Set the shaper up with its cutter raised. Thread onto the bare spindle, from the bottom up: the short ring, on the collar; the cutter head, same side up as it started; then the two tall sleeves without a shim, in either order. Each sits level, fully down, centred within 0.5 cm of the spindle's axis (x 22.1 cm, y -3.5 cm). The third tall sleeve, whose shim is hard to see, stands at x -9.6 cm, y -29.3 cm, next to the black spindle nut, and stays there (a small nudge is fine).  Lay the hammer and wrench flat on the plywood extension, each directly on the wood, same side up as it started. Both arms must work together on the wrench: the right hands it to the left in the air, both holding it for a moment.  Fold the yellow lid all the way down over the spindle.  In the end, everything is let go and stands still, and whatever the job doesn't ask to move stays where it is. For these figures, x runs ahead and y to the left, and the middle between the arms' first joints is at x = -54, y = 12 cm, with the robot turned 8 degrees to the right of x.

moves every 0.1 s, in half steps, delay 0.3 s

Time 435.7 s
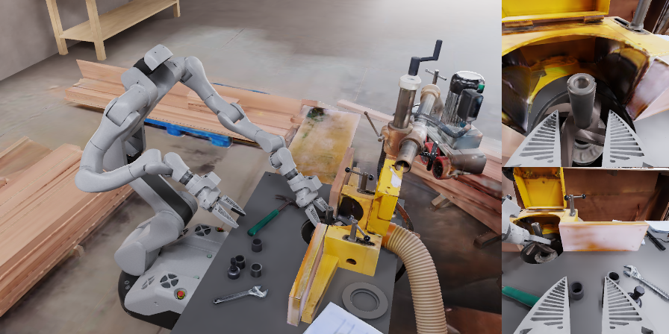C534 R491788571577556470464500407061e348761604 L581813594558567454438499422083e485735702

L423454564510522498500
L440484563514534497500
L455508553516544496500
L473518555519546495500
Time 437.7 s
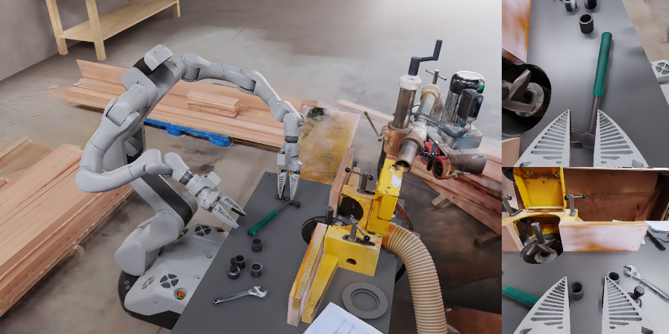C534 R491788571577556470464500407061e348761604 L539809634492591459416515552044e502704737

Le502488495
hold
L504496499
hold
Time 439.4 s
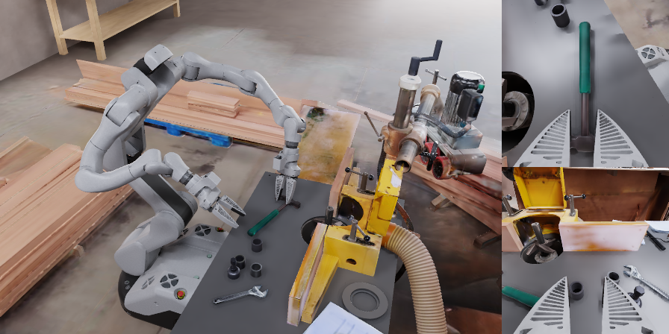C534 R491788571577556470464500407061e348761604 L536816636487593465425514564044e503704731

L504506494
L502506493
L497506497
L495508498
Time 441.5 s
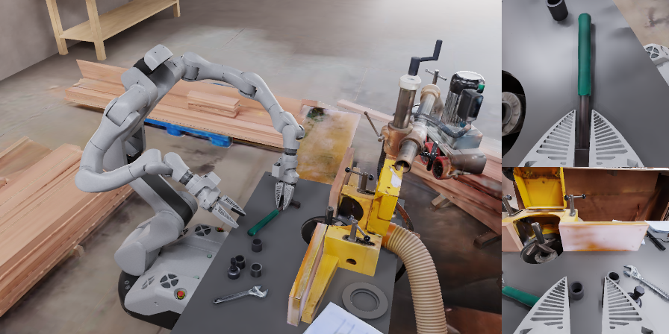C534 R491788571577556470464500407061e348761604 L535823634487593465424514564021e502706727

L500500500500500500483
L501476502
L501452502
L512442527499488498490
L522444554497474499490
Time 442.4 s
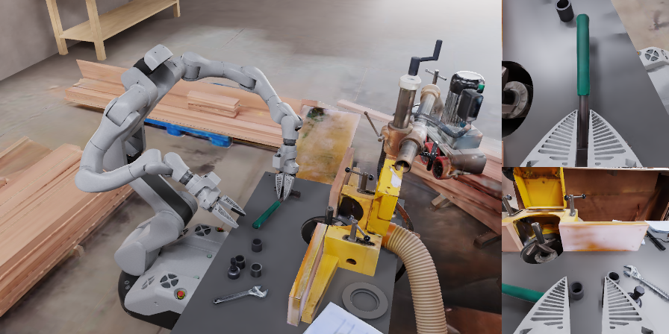C534 R491788571577556470464500407061e348761604 L537814642492593465418513555017e501701739

L536496621500450500490
L534498622500450500490
L533496618500452500490e450502572
L533496620500452500490e451502563
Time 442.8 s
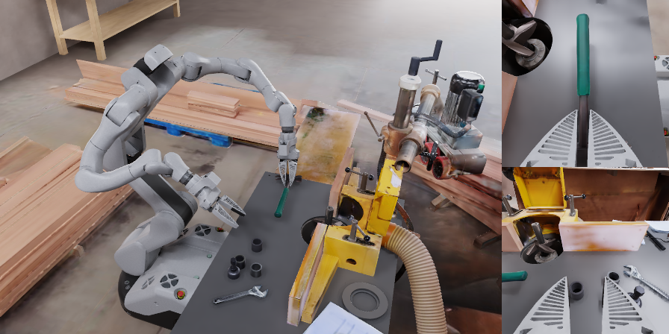C534 R491788571577556470464500407061e348761604 L545813665504593463404514524017e495699758

L522510624501450504490
L522510624501450504490
L535498619502452499490
L532498622502452499490
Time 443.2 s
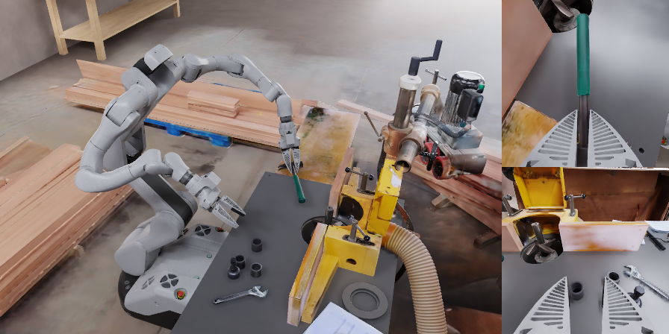C534 R491788571577556470464500407061e348761604 L553811688517593466402514489017e485698772

L532496622500452500490
L537496625500452500490e467494525
L533500607502460499490e476502515
L511524594503468503490
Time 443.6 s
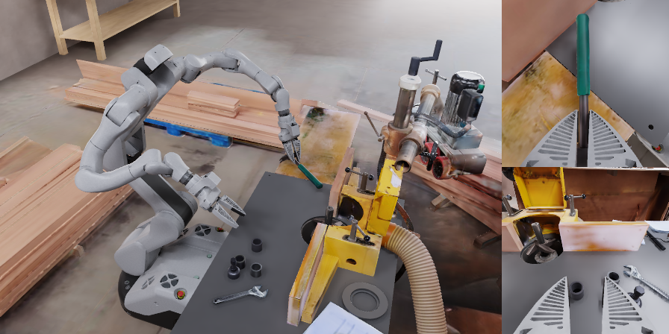C534 R491788571577556470464500407061e348761604 L558812712527593474411513456017e478695779

L497540556500480506490
L512538527500490500490
L504538501
L502532495
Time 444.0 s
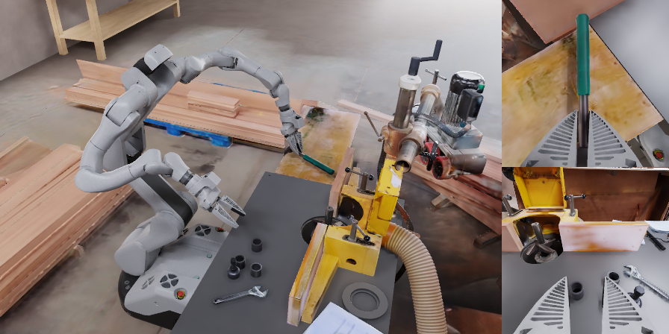C534 R491788571577556470464500407061e348761604 L564814732532593483425513435017e474694782

L506522493
L505518496
L505506496e496514501
L505500496e494512502
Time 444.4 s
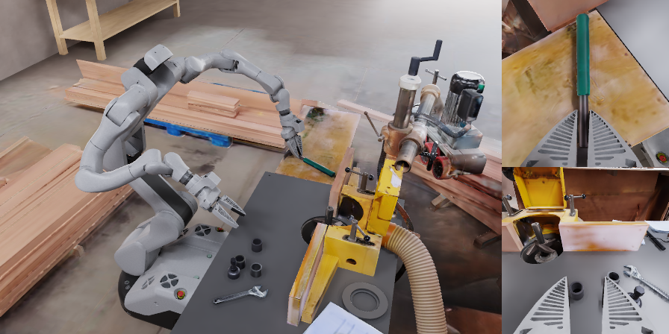C534 R491788571577556470464500407061e348761604 L564821735532593484427513433017e475697781

L493508498
L493506498
hold
hold
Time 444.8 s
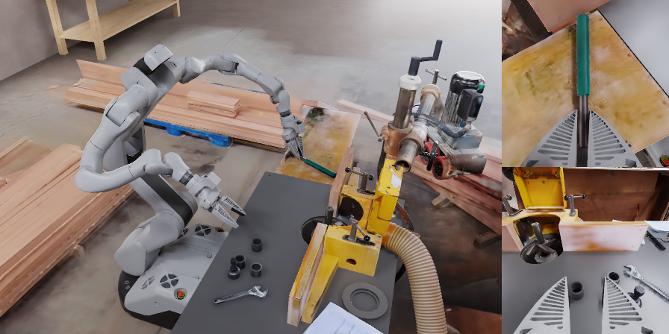C534 R491788571577556470464500407061e348761604 L566822734533593483427514433017e475699781

R513518502502494506505 L499500498500500500526
R525536504503490514505 L499500498500500500526
R542550504506486521500 L497478499500500500521
R553556504506482523500 L498452501
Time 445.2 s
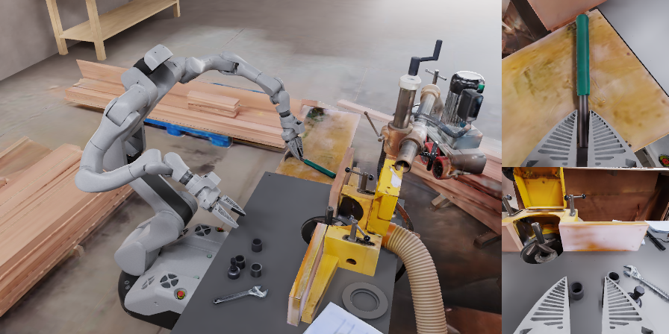C534 R491789571577557471464500407062e350761603 L565823734533593483427514433019e475699781

R552542498505484519500e590494425 L476444494
R544534497504488516500e568482424 L451446484
R526512484498496507500 L430466479497500499500
R515494488 L420480474
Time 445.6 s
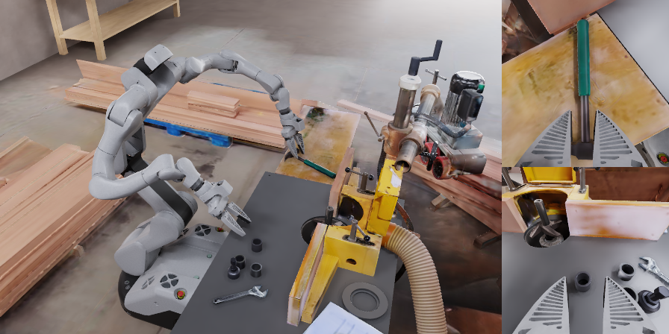C534 R498801574570570482475501403065e365764596 L564817734533593483427514433040e473697782

R506494500e493480469 L383510460489502500500e416518537
R503498501e488476462 L362514442482502496500e383574558
R499500492 L367498417465502487500e345616572
R497504499 L370484411454500480500e311634576
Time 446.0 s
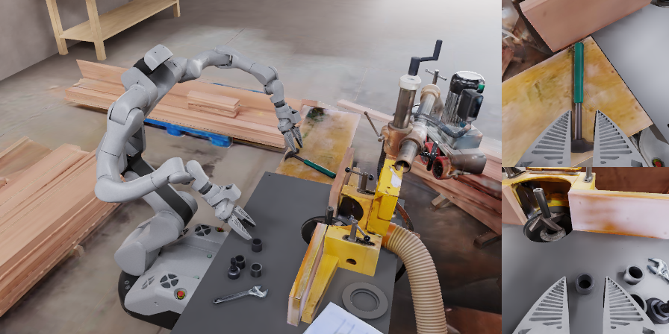C534 R502804574567573485478500402065e372762587 L560805728538590481428516432040e466694787

L380472429448496474500e285630570
Re492480471 L394466439445494471500e279610553
Re491478469 L407470445448494474500e305580531
L422482437455496482500e362554506
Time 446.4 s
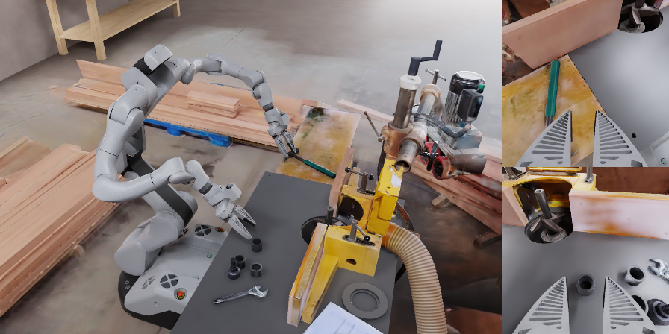C534 R502804574567573485478500402065e370760584 L549802710544582464425511434040e451706792

L456478444467500486500
L473478455476500487500
L487486477486500492500
Re499490485 L495494491
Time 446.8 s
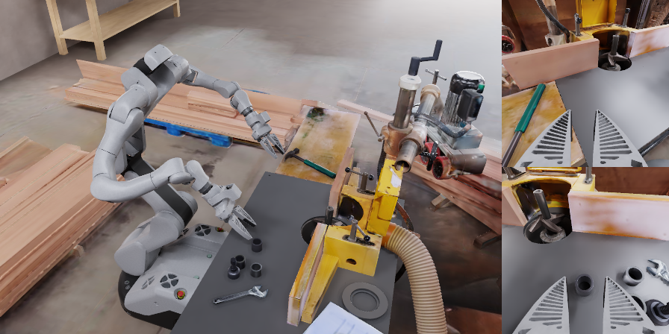C534 R502804573567573485478499402065e369758581 L535795698558557442428502431040e421721798

Re500492487
hold
hold
hold
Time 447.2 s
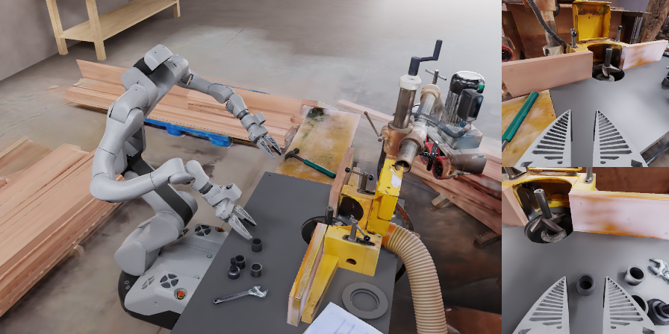C534 R502804573567573485478500402065e369757580 L532793693560550437428500431040e416724797

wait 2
R512514498
R524530495
R534528489
R534524489
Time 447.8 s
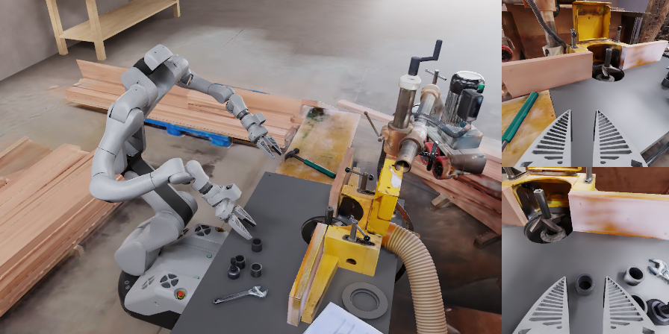C534 R502805574566573485478500402065e369757579 L532793693560550437428500431040e416724797

R530518489
R523514492
R515512494
R511510496
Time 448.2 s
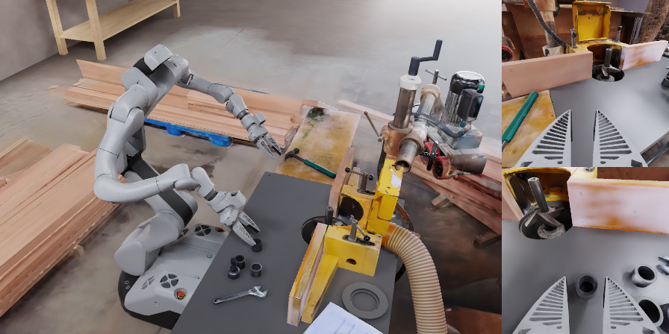C534 R506813573566574485478500402065e371758580 L532793693560550437428500431040e416724797

R509502495
R507500495
R507502495
R505506496
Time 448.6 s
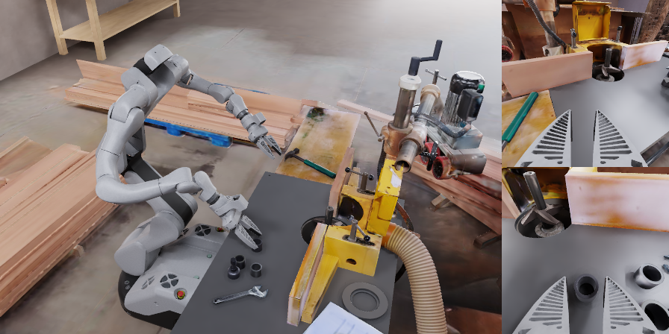C534 R508816573566574485478500402065e372758580 L532793693560550437428500431040e416724797

R505508496
R503508497
R503506497
R501502497
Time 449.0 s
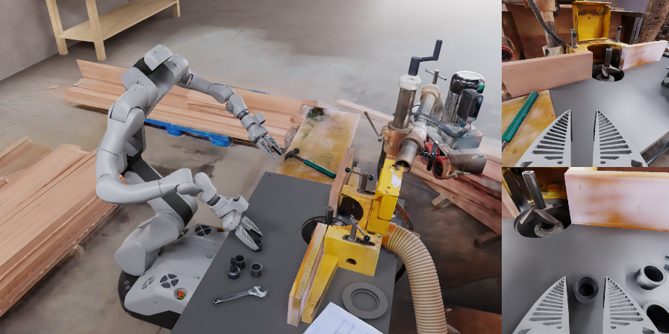C534 R508818572566573485478500402065e372758581 L532793693560550437428500431040e416724797

hold
hold
R503498497
R503498497
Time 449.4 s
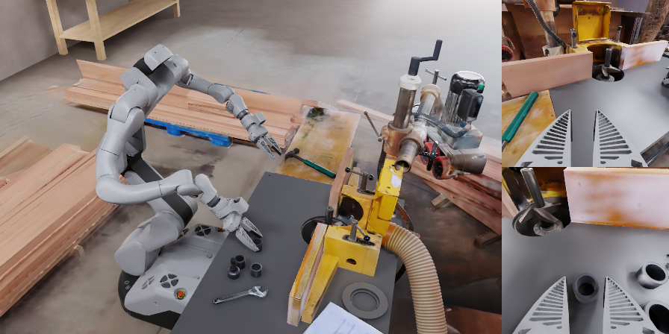C534 R508819572566573485478500402065e372759581 L532793693560550437428500431040e416724797

hold
hold
hold
R502498499500500500460
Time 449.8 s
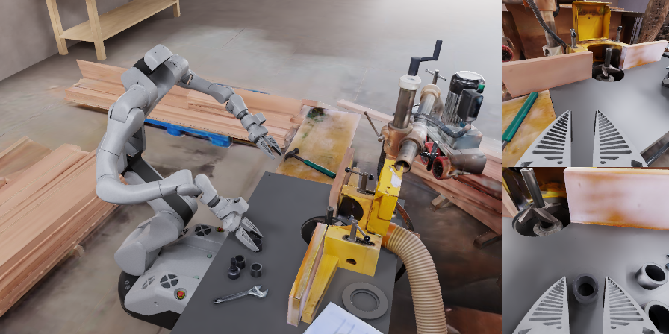C534 R509819572567573485478500402065e372759581 L532793693560550437428500431040e416724797

R500500500500500500460
R500500500500500500460
R500500500500500500460
R500500500500500500460
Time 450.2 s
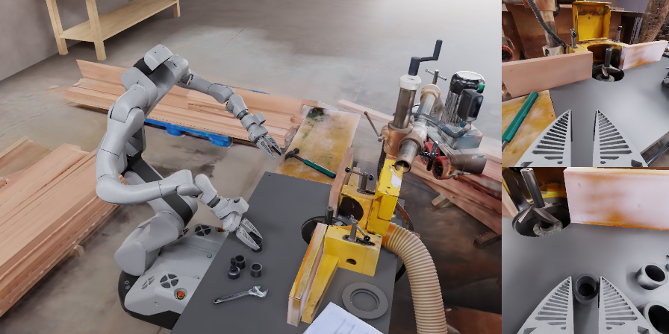C534 R509819572567573485478500402045e372759581 L532793693560550437428500431040e416724797

hold
R500474500
R503448501
R533428514
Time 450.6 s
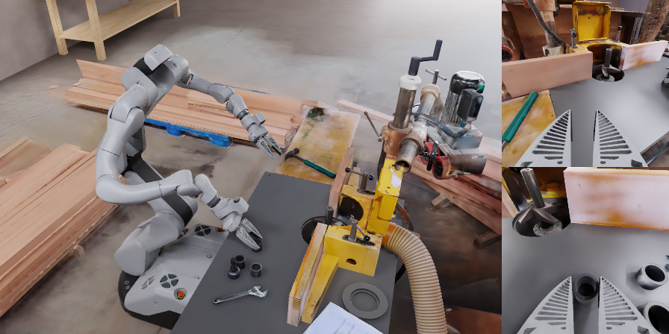C534 R509819572567573485478500402045e372759581 L532793693560550437428500431040e416724797

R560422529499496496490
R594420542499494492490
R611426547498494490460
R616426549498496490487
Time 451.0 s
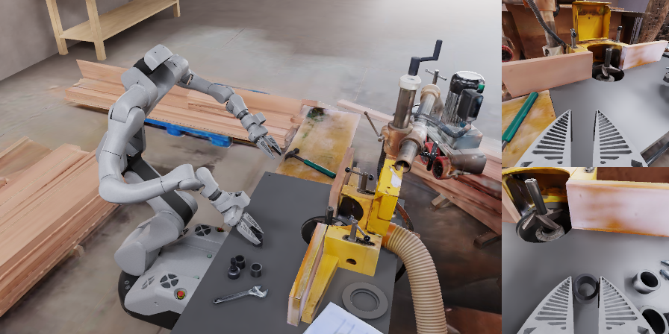C534 R511810574566574485478500402043e378759581 L532793693560550437428500431040e416724797

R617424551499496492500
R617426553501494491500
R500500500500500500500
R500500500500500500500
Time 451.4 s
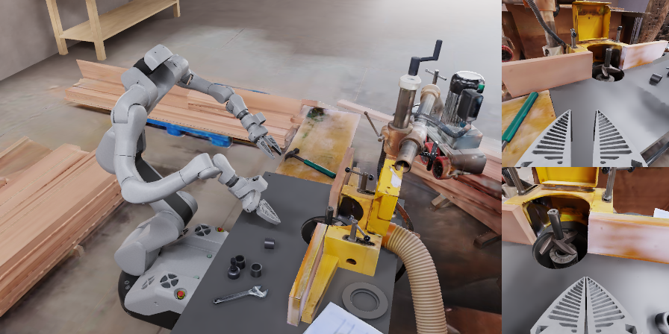C534 R531798583570570486481499402000e397761584 L532793693560550437428500431040e416724797

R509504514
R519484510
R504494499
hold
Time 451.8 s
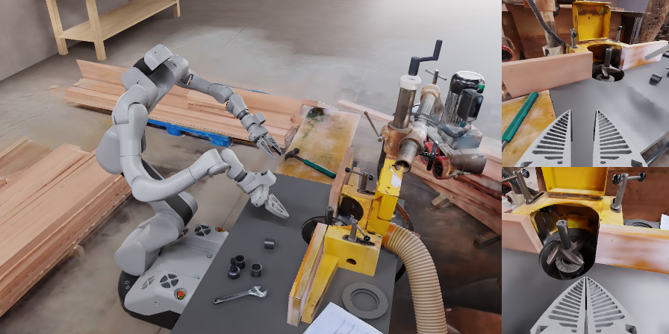C534 R538795587571570487483500402000e405760586 L532793693560550437428500431040e416724797

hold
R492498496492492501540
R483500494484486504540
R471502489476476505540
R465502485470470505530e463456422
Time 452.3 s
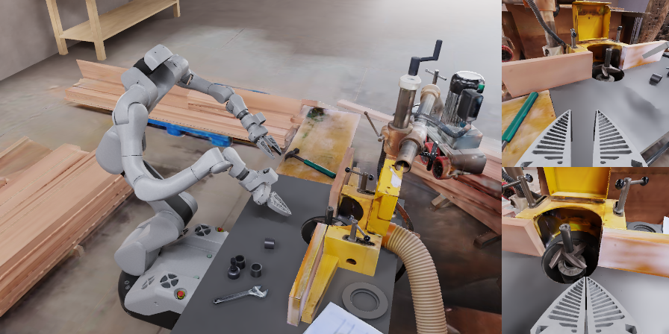C534 R539794588571569488484499401006e407759585 L532793693560550437428500431040e416724797

R459506481464466507520e459442411
R464496471461466504508
R464494473463464503500
R460498478463464505500
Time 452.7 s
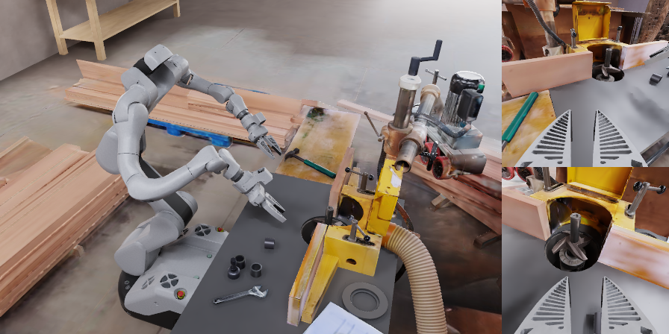C534 R533797588570570489503482402060e402754576 L532793693560550437428500431040e416724797

R463496480463466505500
R464496483463464505500e472426446
R466494483463464505500e470428453
R470486475463464503500
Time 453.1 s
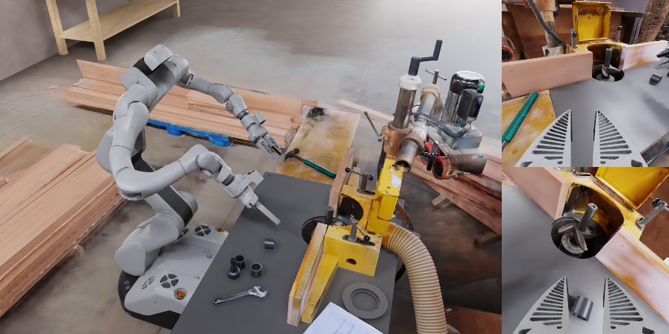C534 R524798584570570488528457414065e394742562 L532793693560550437428500431040e416724797

R468490482463464505500
R465494485464464507500
R468494488465464504500
R471498489465464504500
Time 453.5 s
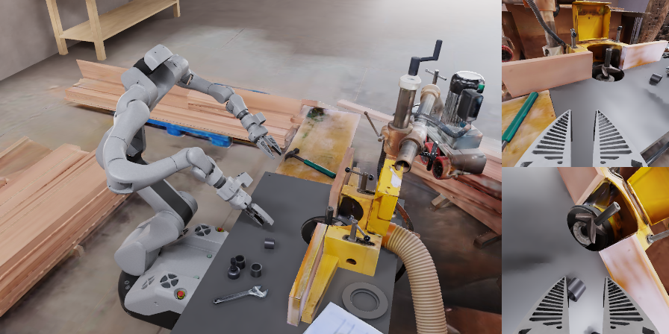C534 R516799581570571488551439439065e387729554 L532793693560550437428500431040e416724797

R474504493466464506500
R477506496466464506500
R480508497466464506500
R480512499467464508500
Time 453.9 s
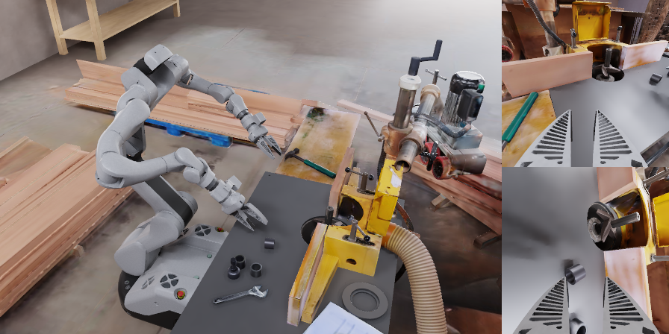C534 R509800578570570488565430472065e379721551 L532793693560550437428500431040e416724797

R484516497465464509500
R486518497465464509500
R485522499465464509500
R483524500465464509500
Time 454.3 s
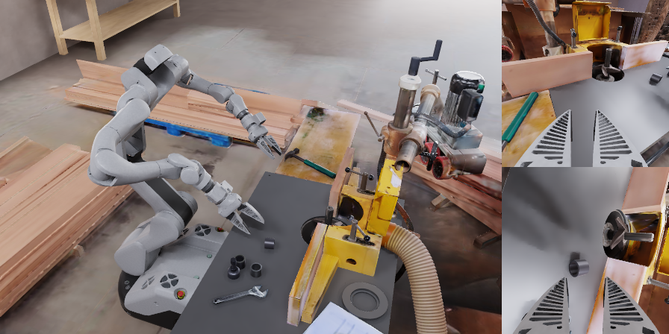C534 R506801577571570488571430509065e374718551 L532793693560550437428500431041e416724797

R486526503466464511500
R488524502466464511500
R492520501465464509500
R490524502467464508500
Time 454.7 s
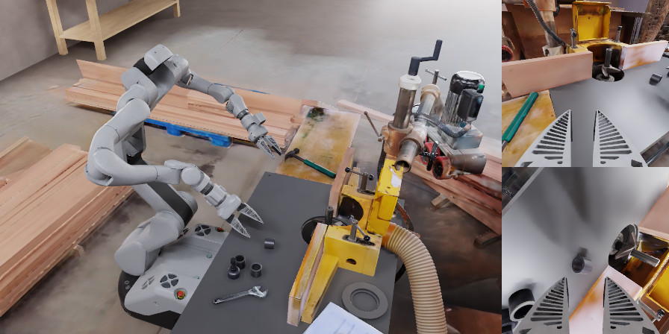C534 R505803576571570488566440545065e371717552 L532793693560550437428500431041e416724797

R492524501465464509500
R491524499465464509500
R492522501465464509500
R496518501464464507500
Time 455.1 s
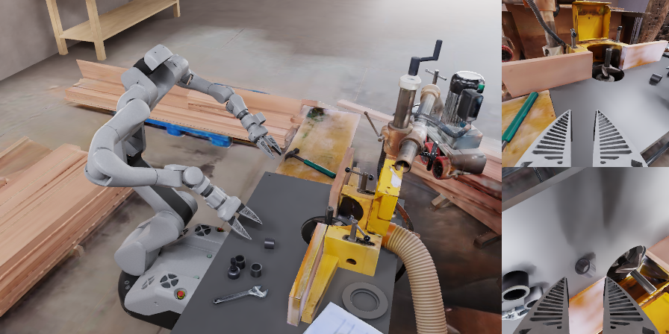C534 R505806576571570488553458574065e371717552 L532793693560550437428500431041e416724797

R500516500466466506500
R500514500469466507500
R500510500474474505500
R500508500480480503500e501514504
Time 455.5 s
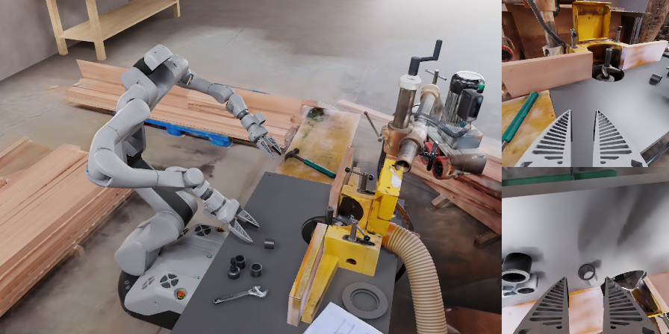C534 R504810576570570488533482593065e372718552 L532793693560550437428500431041e416724797

R500506500490490502500e499514503
R476530509498496507500
R488514507
R497504503
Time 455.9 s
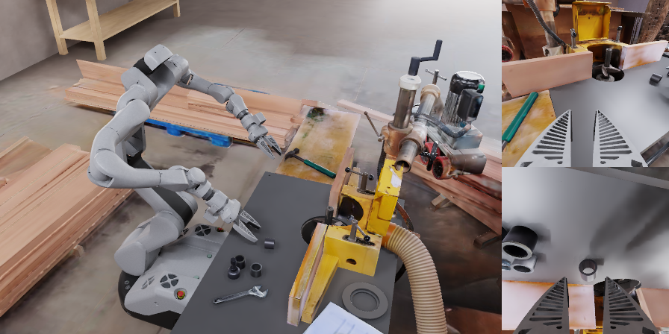C534 R506810575572569488517500599065e373719551 L532793693560550437428500431041e416724797

R497504503
R497502503
hold
hold
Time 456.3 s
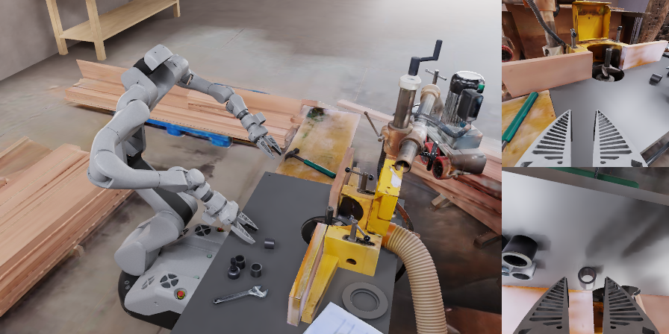C534 R504812576570570489516500599065e373720552 L532793693560550437428500431041e416724797

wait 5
R514512497
R528522496
R537526495
R540522498
R533516498502498499500
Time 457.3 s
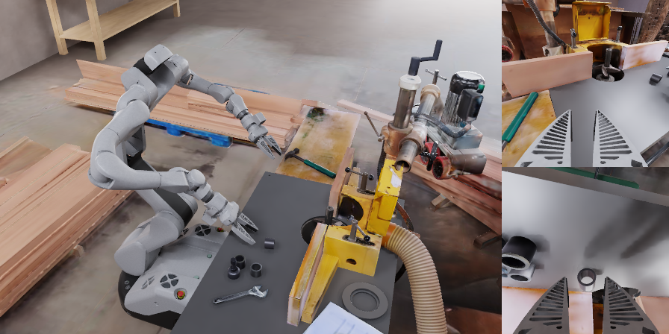C534 R505814576570571488516501599065e374721552 L532793693560550437428500431041e416724797

R527514499
R522512496
R518510498
R513506500
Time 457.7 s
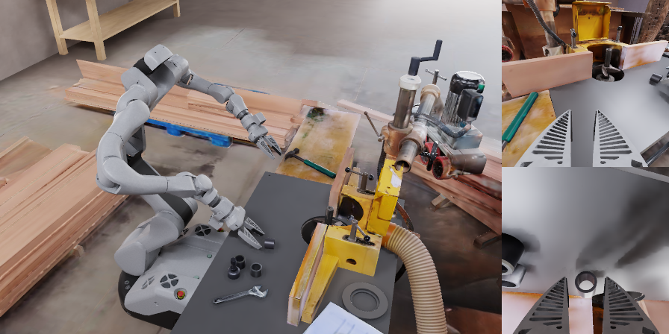C534 R511819575570571489515500599065e379727553 L532793693560550437428500431041e416724797

R510504498
R510506498
R510506498e503518508
R511506500e501518508
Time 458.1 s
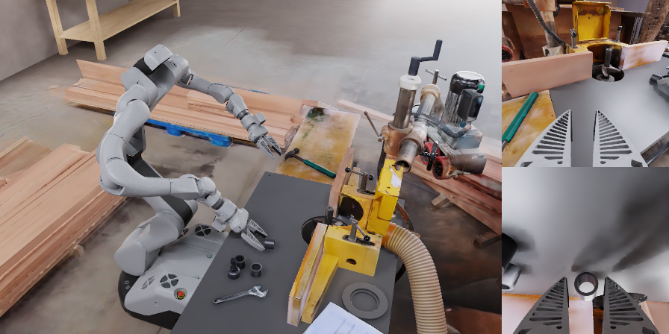C534 R514821575570571489515500599065e381729554 L532793693560550437428500431041e416724797

R498522505
R499516503
R500506500
R498504501
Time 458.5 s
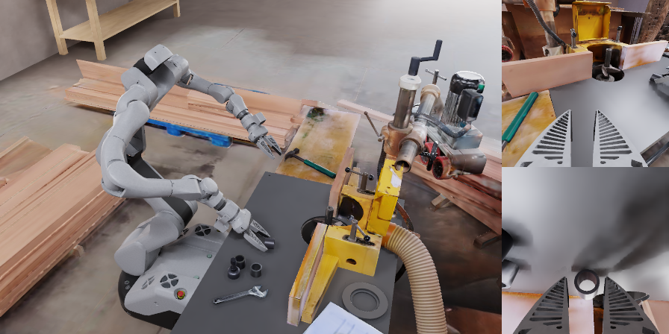C534 R517821574570570489515500599065e382731555 L532793693560550437428500431041e416724797

hold
hold
hold
hold
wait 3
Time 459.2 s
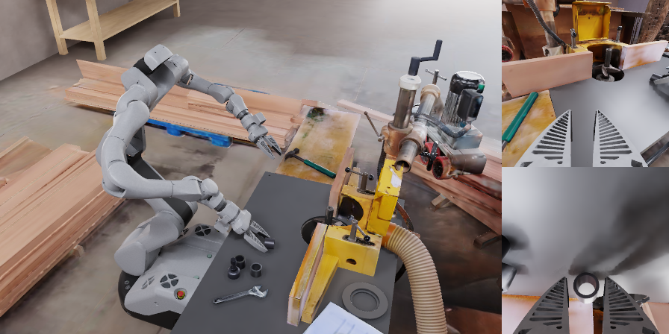C534 R517822575570570490515500599065e382732555 L532793693560550437428500431041e416724797

R500500500500500500460
R500500500500500500460
R500500500500500500460
R500500500500500500460
R500500500500500500460
